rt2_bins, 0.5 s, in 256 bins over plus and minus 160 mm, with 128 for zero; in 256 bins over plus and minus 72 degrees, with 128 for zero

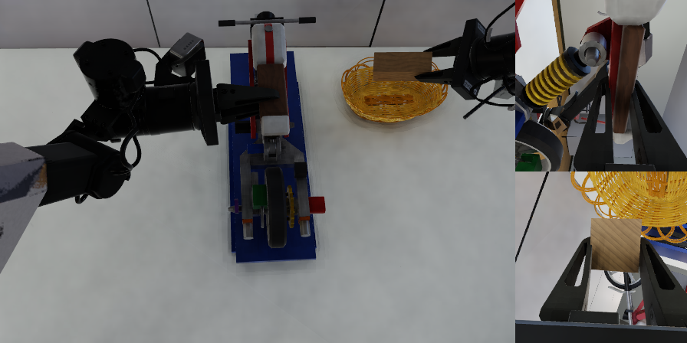R 520 -244 104, 39 63 -67, -92 26 -29, 37. L 368 7 218, 14 -99 -1, 3 -1 100, 16. Camera 37 12 684, 45 1 -89, 2 -100 0

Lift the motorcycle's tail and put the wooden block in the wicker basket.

0 127 128 128 128 128 128 187 127 128 126 128 128 128 255
